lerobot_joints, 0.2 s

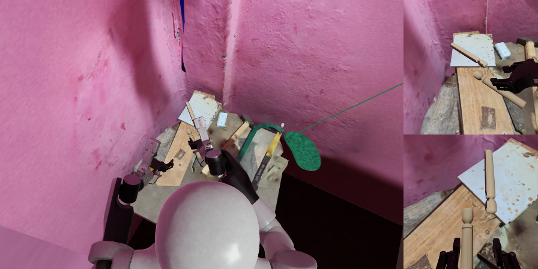R joints 31 5 -42 -81 40 48 -27, 562 43 88, 70 31 -65, 40 -92 0, 45. L joints 7 15 2 -122 -1 60 -23, 441 176 129, 73 -30 -62, -38 -92 0, 69. Camera -32 15 1273, 46 1 -89, 6 -100 2
{"right_j1.pos": 31.2, "right_j2.pos": 5.0, "right_j3.pos": -41.8, "right_j4.pos": -81.0, "right_j5.pos": 40.3, "right_j6.pos": 48.1, "right_j7.pos": -27.3, "right_grip.pos": 65, "left_j1.pos": 7.1, "left_j2.pos": 14.5, "left_j3.pos": 2.2, "left_j4.pos": -122.4, "left_j5.pos": -0.6, "left_j6.pos": 59.6, "left_j7.pos": -22.9, "left_grip.pos": 99}

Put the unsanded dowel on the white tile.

{"right_j1.pos": 29.1, "right_j2.pos": 6.1, "right_j3.pos": -42.2, "right_j4.pos": -84.1, "right_j5.pos": 40.2, "right_j6.pos": 47.9, "right_j7.pos": -27.9, "right_grip.pos": 66, "left_j1.pos": 7.1, "left_j2.pos": 14.5, "left_j3.pos": 2.2, "left_j4.pos": -122.4, "left_j5.pos": -0.6, "left_j6.pos": 59.6, "left_j7.pos": -22.9, "left_grip.pos": 100}
